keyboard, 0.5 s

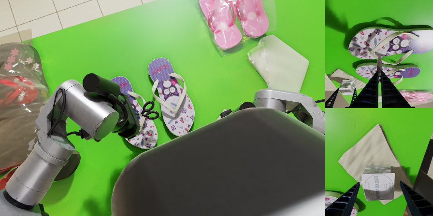R 203 892 95, 0 100 0, 40 0 -91, 84. L -73 831 153, 23 97 10, -40 0 91, 8. Camera 939, 0 98 21, 100 0 0

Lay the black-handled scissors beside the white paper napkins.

R> a71 r75 w34 k3 j6 x4 L> x8
